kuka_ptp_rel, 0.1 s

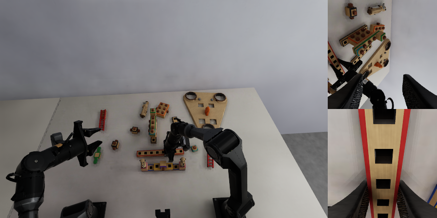R joints 34 119 -69 21 40 108, 287 -39 18, -2 27 -96, -100 -1 2, 31. L joints 15 47 -48 -45 62 -50, 225 222 327, 71 -44 -55, 60 -5 80, 46. Camera -96 -35 887, 62 0 -79, -3 -100 -3

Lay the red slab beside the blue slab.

R: PTP_REL {A1 -0.03, A2 0.12, A3 -0.19, A4 -0.07, A5 0.21, A6 0.03}
R: GRIP(0.0)
L: PTP_REL {A1 -0.41, A2 0.27, A3 0.18, A4 0.33, A5 -0.55, A6 0.06}
L: GRIP(45.8)
